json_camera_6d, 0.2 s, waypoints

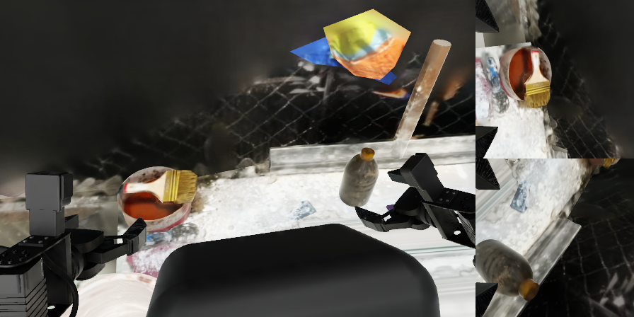R 297 70 775, -39 -11 91, 72 -66 22, 108. L -220 107 607, 7 -18 98, 100 4 -7, 108. Camera 771, -4 -70 -71
{"right": {"position": [0.297, 0.070, 0.775], "rotation": [-0.576, -0.745, -0.337, 0.720, -0.658, 0.223], "gripper": 0.108}, "left": {"position": [-0.220, 0.107, 0.607], "rotation": [0.030, -0.983, -0.182, 0.997, 0.043, -0.065], "gripper": 0.108}}

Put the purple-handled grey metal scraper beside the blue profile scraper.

{"right": {"position": [0.325, 0.063, 0.775], "rotation": [-0.691, -0.663, -0.286, 0.616, -0.748, 0.245], "gripper": 0.108}, "left": {"position": [-0.220, 0.107, 0.607], "rotation": [0.030, -0.983, -0.182, 0.997, 0.043, -0.065], "gripper": 0.108}}
